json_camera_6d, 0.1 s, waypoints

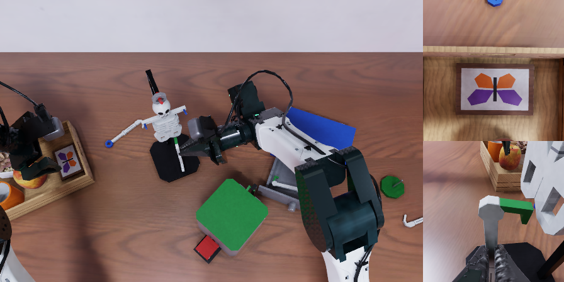R -64 23 770, -94 31 17, -25 -91 33, 7. L -384 23 799, 40 23 89, 46 79 -41, 96. Camera 803, -1 -44 -90
{"right": {"position": [-0.064, 0.023, 0.770], "rotation": [-0.252, -0.265, -0.931, -0.246, -0.912, 0.327], "gripper": 0.007}, "left": {"position": [-0.384, 0.023, 0.799], "rotation": [0.796, -0.569, -0.207, 0.457, 0.788, -0.412], "gripper": 0.096}}

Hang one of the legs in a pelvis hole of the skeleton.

{"right": {"position": [-0.062, 0.013, 0.764], "rotation": [-0.247, -0.222, -0.943, -0.253, -0.925, 0.284], "gripper": 0.000}, "left": {"position": [-0.384, 0.023, 0.798], "rotation": [0.796, -0.569, -0.206, 0.456, 0.788, -0.414], "gripper": 0.096}}
